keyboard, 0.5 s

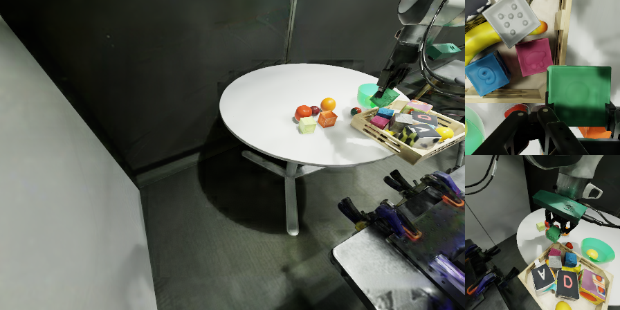R 544 385 653, -12 99 -10, -88 -15 -45, 48. Camera 556, -5 72 69, 100 7 0

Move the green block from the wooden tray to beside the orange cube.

> a54 f4 s10 k2 q1 l4 x40
